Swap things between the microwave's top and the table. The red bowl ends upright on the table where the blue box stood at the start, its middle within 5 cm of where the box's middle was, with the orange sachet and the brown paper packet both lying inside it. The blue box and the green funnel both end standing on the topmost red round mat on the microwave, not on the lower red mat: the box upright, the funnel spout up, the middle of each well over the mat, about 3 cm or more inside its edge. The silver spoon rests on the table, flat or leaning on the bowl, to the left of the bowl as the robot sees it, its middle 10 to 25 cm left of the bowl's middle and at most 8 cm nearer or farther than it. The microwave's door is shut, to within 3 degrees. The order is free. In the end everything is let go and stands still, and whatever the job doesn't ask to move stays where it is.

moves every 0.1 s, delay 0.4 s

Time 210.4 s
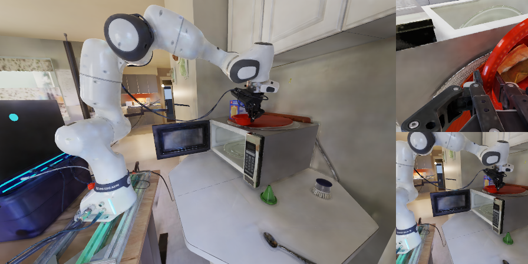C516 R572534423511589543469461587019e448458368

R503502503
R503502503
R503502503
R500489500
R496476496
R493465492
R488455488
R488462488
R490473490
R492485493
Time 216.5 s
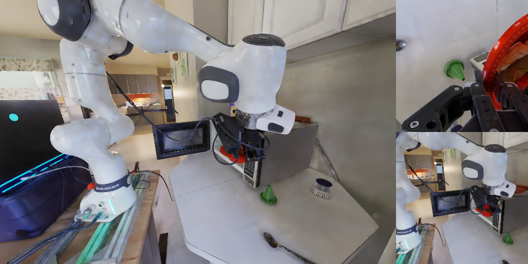C516 R541557353516588546481457588018e427450360

R480537485498502499490
R480540484
R480542483498502499490
R478546482498502499490
R482538485498501499490
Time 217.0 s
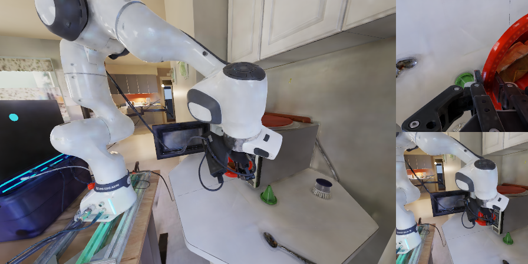C516 R534569348517587545483457589018e427450359

R482540485497501499490
R482541485497501499490
R482542486497502499490
R482547487
R484550488
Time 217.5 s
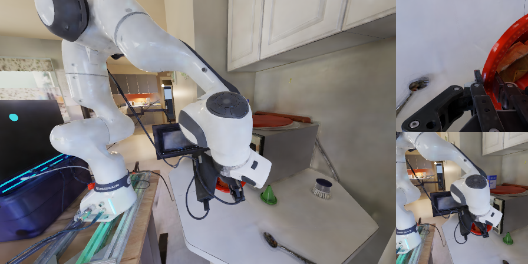C516 R527581343518587546486456589018e430451356

R488542490
R491540492
R494536493
R496533494
R498530495
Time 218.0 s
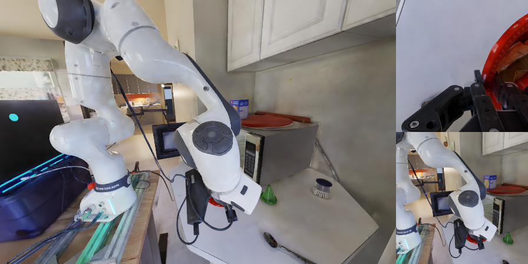C516 R522595340520587545487456589018e436454353

R500526495
R501523496
R502520496
R501517496
R501516496
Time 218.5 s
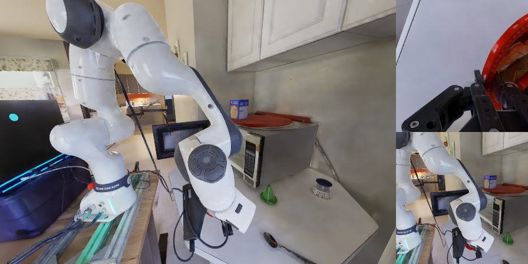C516 R520605339520587545488456589018e442457349

R501516496
R500516496
R500515496
R500513496
R500510496
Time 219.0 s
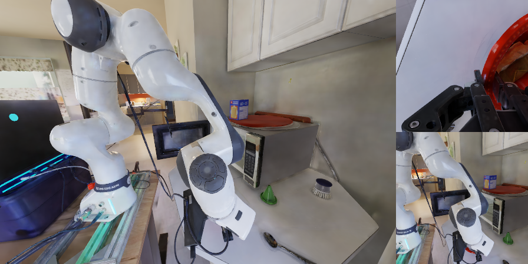C516 R520610339520587545488457589018e446460347

R500508496
R500507496
R499507496
R499507496
R498507497
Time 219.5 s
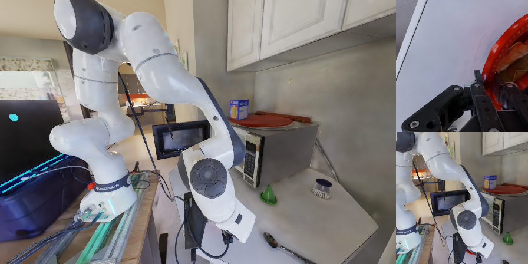C516 R520612339520587545488457589018e447461347

R498506498
R499505498
R499504498
R499504498
R499504498
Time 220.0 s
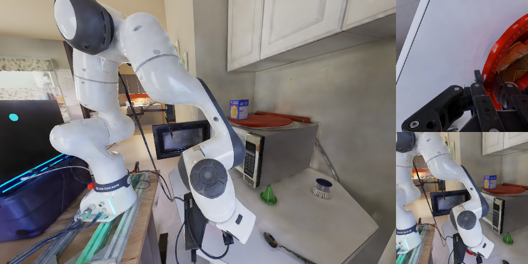C516 R520613338520587544487457590018e448461346

R499504498
R499504498
R498504499
R498503499
R498502500
R498501500
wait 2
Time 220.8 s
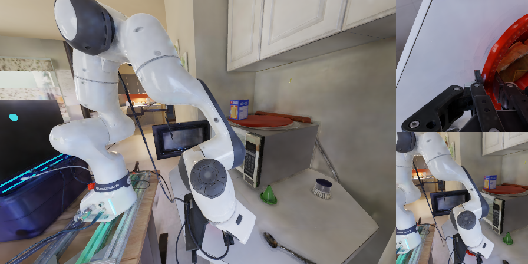C516 R521613338520588543487459590018e448461346

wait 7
R498500500500500500525
R498500500500500500525
R498500500500500500525
R499500500500500500517
R501499501500500500508
hold
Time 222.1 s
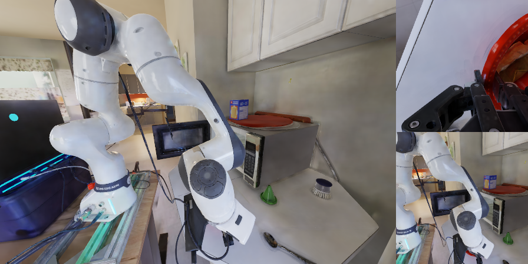C516 R520614338520588543487459590022e448462346

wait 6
R499489496
R496480491
R498468484500501501500
R498459479500502502500
R511465480497508505500
R524475483495512508500
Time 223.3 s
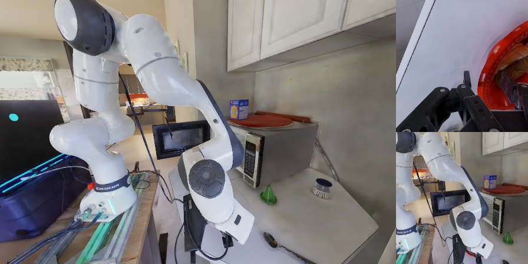C516 R520614338520588542487459590043e448461346

R536488488493515510495
R544499491492517511495
R548507490491517511494
R550513487490518512500
R550517484490518512500
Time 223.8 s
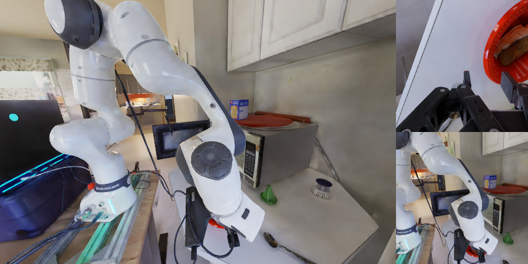C516 R524604330521590537495463593042e443458348

R550519482490518511500
R550519481490518511500
R549519480490517511500
R546519481490516511500
R542518483491515511500
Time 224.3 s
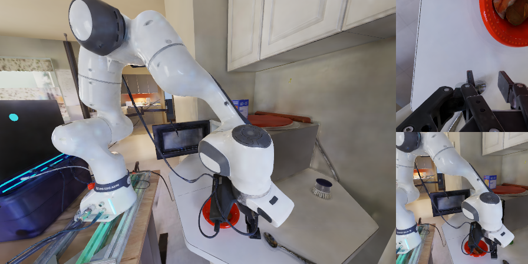C516 R540603329516596524519473595036e451462352

R530514486493511509500
R526512486493509508500
R522511487494508508500
R520509487494508508500
R515507489495506507500
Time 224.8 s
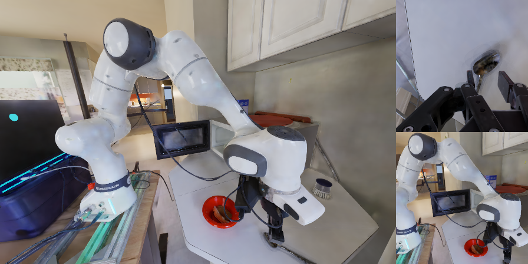C516 R556608325511599511539485591036e463471355

R513507489495505506500
R511506490495505506500
R510506490496505506500
R510506491496505506500
R509506491495505506500
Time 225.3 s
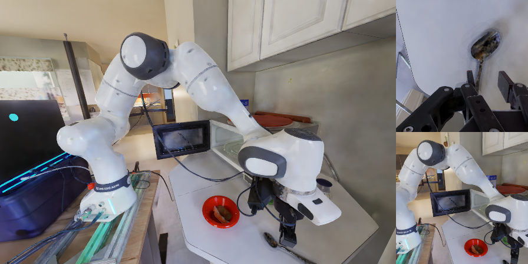C516 R564610323507600506547491588036e469478358

R509506490495504507500
R507505491495503506500
R505504492496502505500
R502503492496502505500
R499502492497502505500
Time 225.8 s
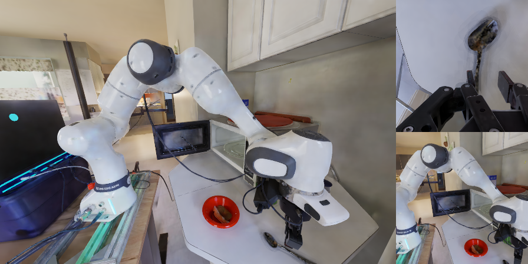C516 R568611322505600504552494585036e472481358

R499502492497501504500
R499502493497501504500
R498502493497501504500
R498502493497501504500
R498502493497501504500
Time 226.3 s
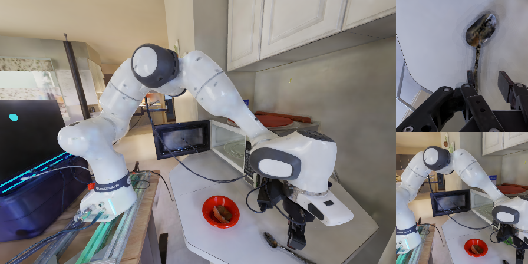C516 R569612322504600503553495585036e474483359

R498502493497501504500
R498502493497501504500
R499502495497501504500
R501501497498501502500
R501501499
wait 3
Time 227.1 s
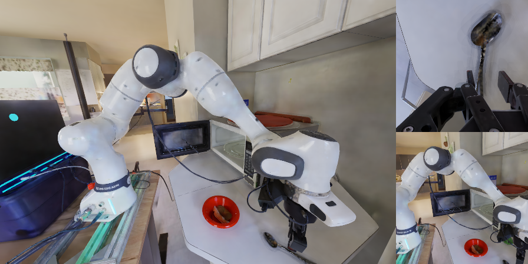C516 R569612320501600501554499584036e474484359

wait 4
R500511501
R499523502
R499528502
R502529502
R505522502
R507516502
R507509502501500497500
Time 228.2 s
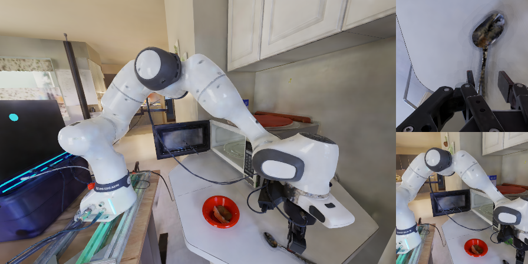C516 R568615320499600500554500584036e475486359

R507506502501501497500
R507504503502501497500
R506505503502501497500
R505505503502501497464
R505505503502501497464
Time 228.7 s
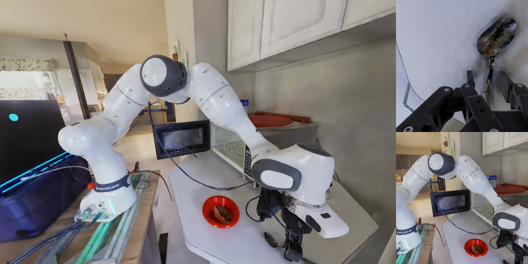C516 R567622320498600499554502584036e478490360

R504505503502501497467
R503505502502501498476
R503505502502501498486
R503505502502501498490
R503505502502501498490
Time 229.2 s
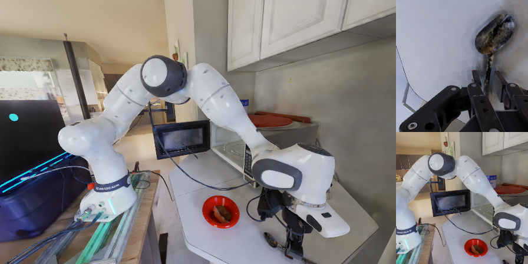C516 R568622320498600499554502584019e478490360

R503505502502501498490
R503505502
R503505502
R502505502
R501505502
R500487502
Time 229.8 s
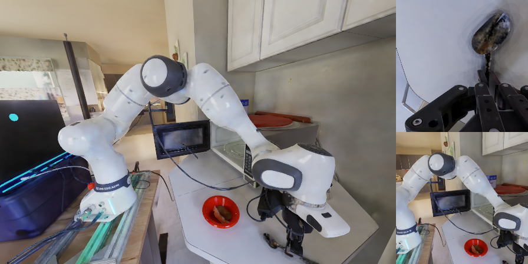C516 R568622320498600499554502584010e478490359

R500470502
R499453502
R498437502
R494444502
R490457501
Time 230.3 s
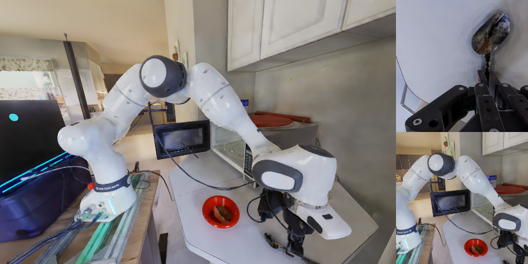C516 R569622320500600501555500583010e478489359

R487474500498499503490
R484486500498498503490
R486491500498499503490
R488493500498499502490
R489492500
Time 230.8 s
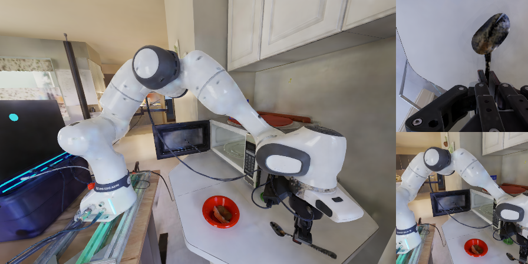C516 R572609321503600502555497583010e474484359

R490491500
R491491500
R492490499
R492490499
R492490499
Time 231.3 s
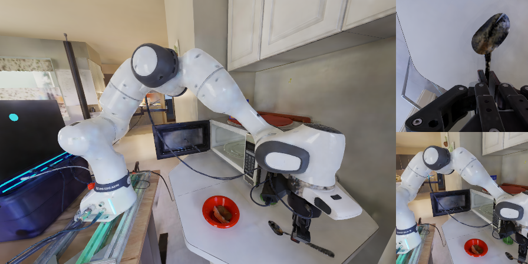C516 R571608321502600502555498584010e474483359

R492490499
R492490499
R492490499
R493491500
R494493501
R496497501
R497499501
R498501500
hold
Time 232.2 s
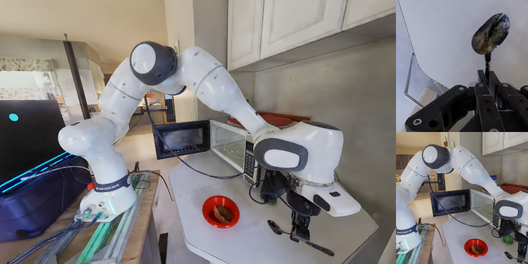C516 R570606320501600500554499584010e473482360

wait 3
R490497511
R480494522
R481493523
R477490528
R474489530
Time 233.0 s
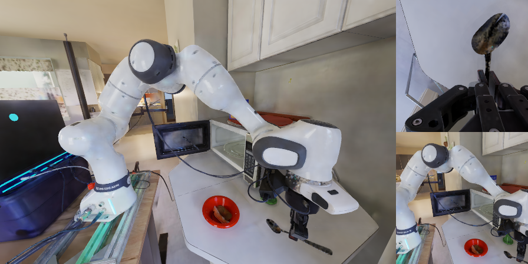C516 R569606321501600500554500584010e472480360

R477491524
R474490526
R473490528
R476491525
R474490528
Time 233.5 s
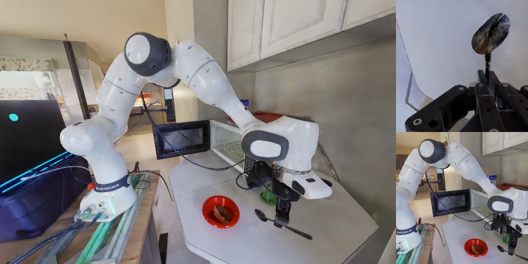C516 R561604330499600500554500584010e467474364

R472490530
R474490528
R472491530
R471491532
R472492532
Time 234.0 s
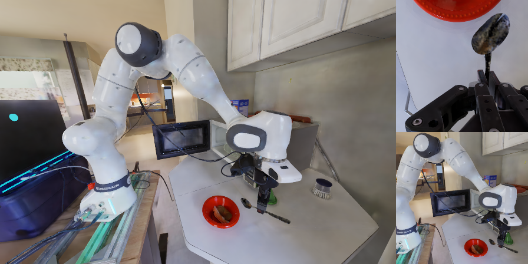C516 R552601341499600500554501584010e460467368

R471494534
R470495534
R470496535
R479496524
R480498525
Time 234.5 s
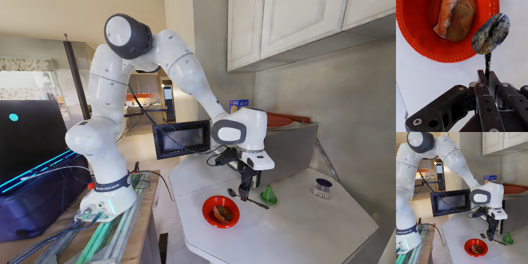C516 R541600353498600500554501584010e451461370

R479499526
R476501531
R482500525
R482501528
R481502530
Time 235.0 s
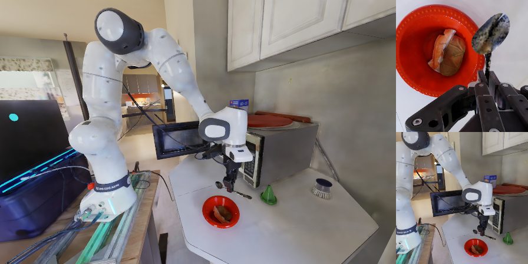C516 R530600365498600500554501584010e444456372

R478504532
R475505536
R474506537
R480504532
R482510529
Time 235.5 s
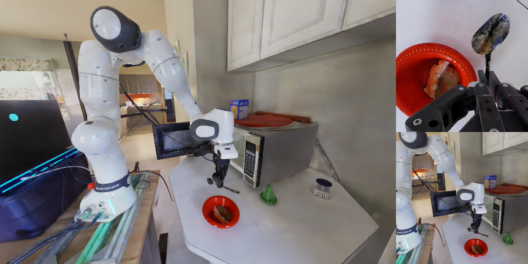C516 R521602375498600499554502584010e439454374

R486515525
R491513518
R497519512
R502522508
R505524506
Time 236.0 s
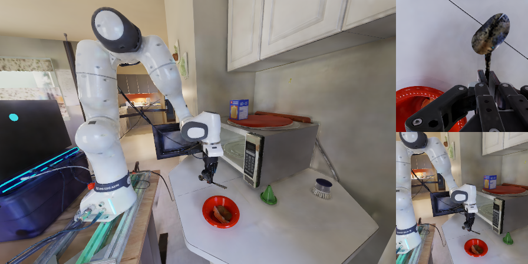C516 R511606387499600499554501584010e437453376

R507525505
R508522504
R510519503
R511516503
R513512502
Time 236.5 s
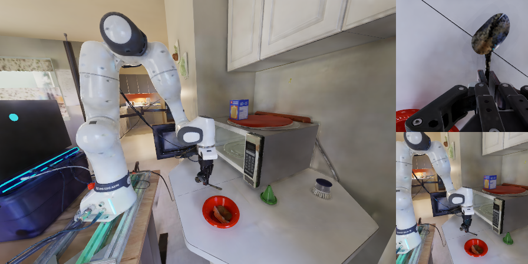C516 R506612391499600499554501584010e439455379

R513511502
R514511503
R514512503
R514511503
R514509502
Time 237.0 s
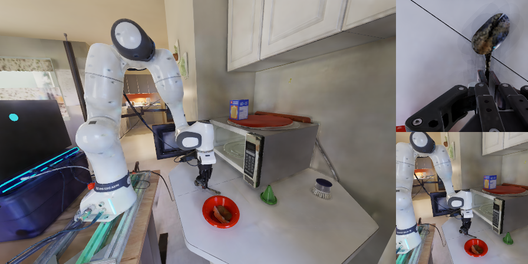C516 R505618391499600498555502584010e443457381

R514506502
R514505502
R514504503
R513504503
R513504503
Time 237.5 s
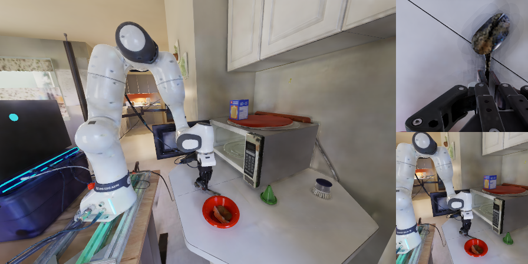C516 R505620391499600498555502583010e446459382

R513504503
R513504503
R513504502
R511504502
R508503501
R505502501
R504501501
R503501501
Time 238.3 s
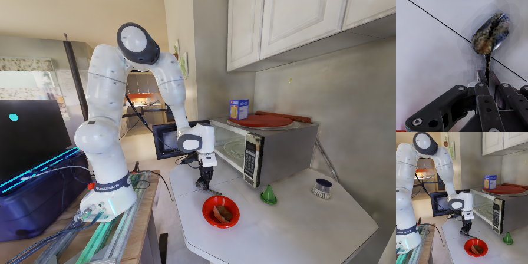C516 R507620391500600499555500584010e446459382

R503501501
R503501500
R503501500
R502501500
R502501500
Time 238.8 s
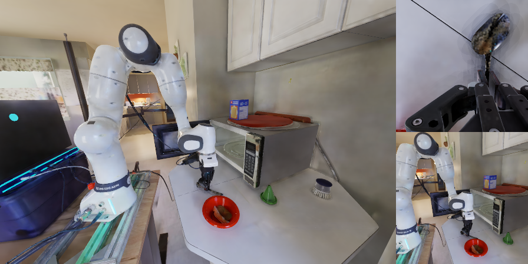C516 R508621392500600500555500584010e447460382

R502501500
R502501500
R502501500
hold
hold
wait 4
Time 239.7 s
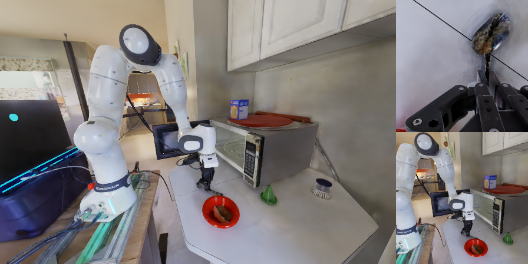C516 R508621391501600500554500584010e448460382

R500499500500500500520
R500499500500500500520
R500499500500500500520
R500499500500500501511
hold
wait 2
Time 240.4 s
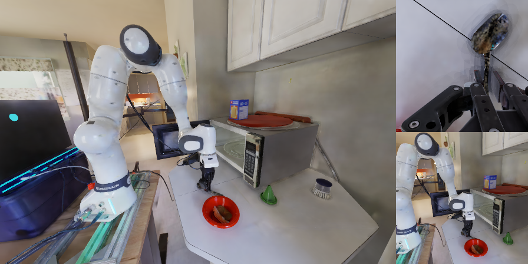C516 R509621391501600500554500584023e448460382

R498500500
R498500500
R498500500
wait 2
R499489500
R499478500
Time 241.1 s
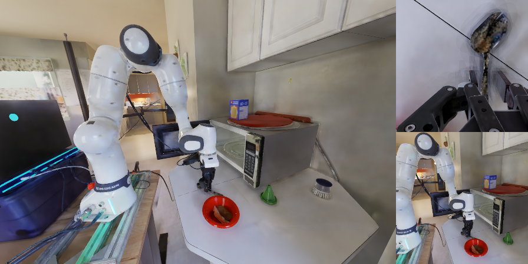C516 R509621392501600500554500584030e448460382

R504459498501499499500
R509442496
R514445493501491495506
R516454492501485493506
R518469490502479492510
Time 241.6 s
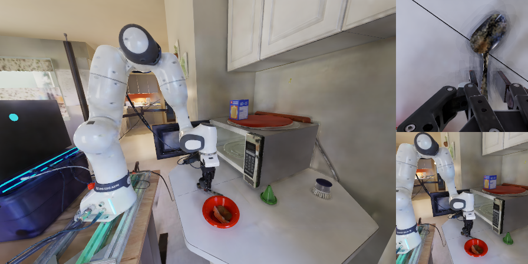C516 R509619392499600500554500584030e447459382

R520482487502477492500
R523490485502476491508
R529492486502477490500
R531493489502477490509
R533494491502478490505
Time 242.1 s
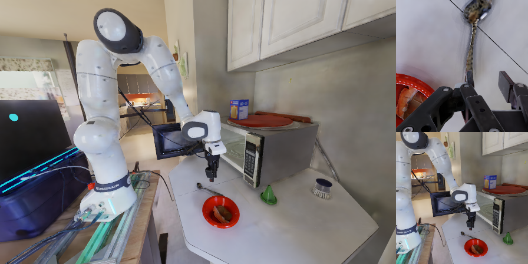C516 R517604390505600503541495591039e437454376

R534497491502478490508
R534498490502479491500
R534500489501479491508
R535500489501479490505
R536501489501479490507
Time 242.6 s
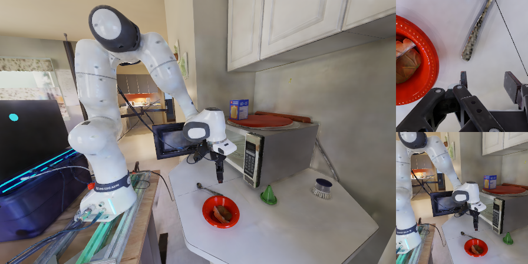C516 R526600385513599510512488599051e438454373

R536501488501479490500
R537502487501478490505
R538503487501478490500
R538504487502477490500
R538505487502477491500
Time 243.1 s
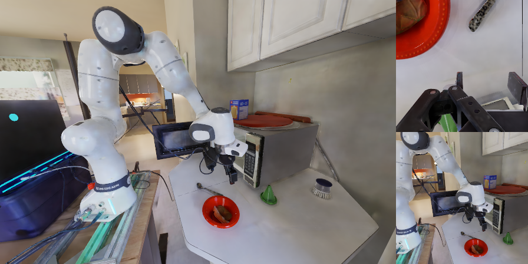C516 R537598382519596519483485597061e443456370

R539505487502476491500
R540506487502476491500
R540507488502476490500
R540508488503476490500
R540509488503476491500
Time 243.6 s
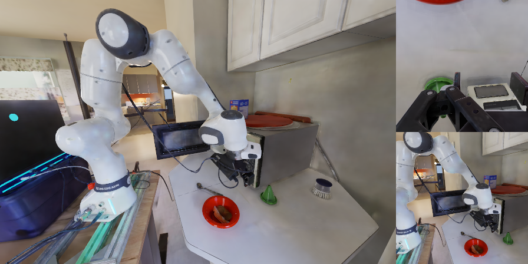C516 R549598378523593528453486587064e450460364

R540509488503477491500
R531509491502484493500
R528509491501485494500
R525509493500485494500
R524508493500485495500
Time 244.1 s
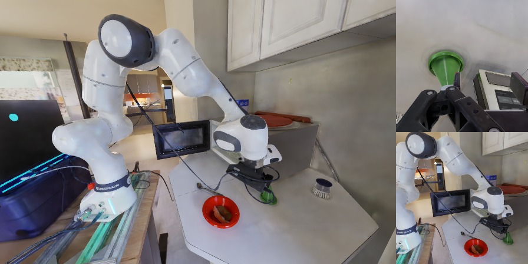C516 R562598374523589539427490567064e457466356

R519508493499489496500
R516509492499491497500
R513509493498492497500
R512509493498492498500
R512509494498492498500
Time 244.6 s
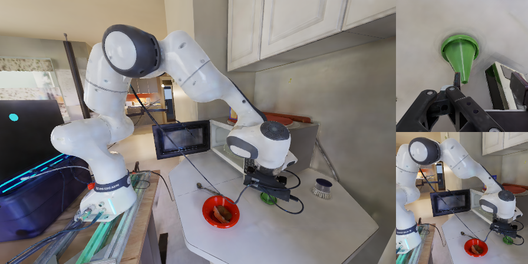C516 R571599371522586547414494551064e463472350

R512508493499492498500
R512509493499493498500
R510509493498494498500
R507509494498496499500
R504508496498498500500
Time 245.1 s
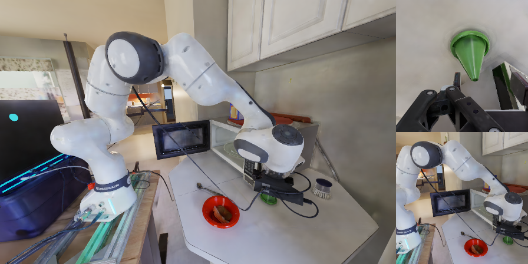C516 R575599370521584550409497542064e465475347

R502508497
R501507497497499501500
R501507497497499501500
R501507497497499501500
R501507497
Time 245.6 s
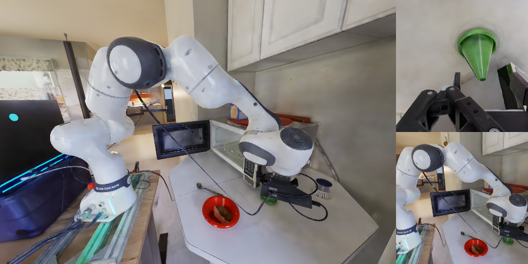C516 R577600369520583552407499538064e467478346

R500508497
R500508497
R501507497
R501506497
R501505497
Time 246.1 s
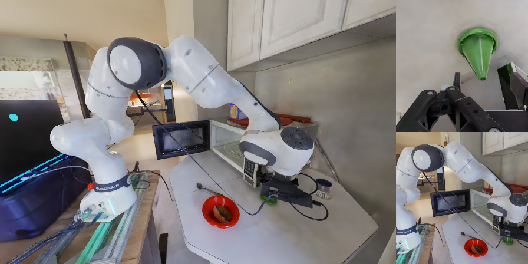C516 R578600369520583552407499537064e467478346

R501505497
R501505497
R501505497
R501505497
R501505497
R501504498
R501503498
R501502498
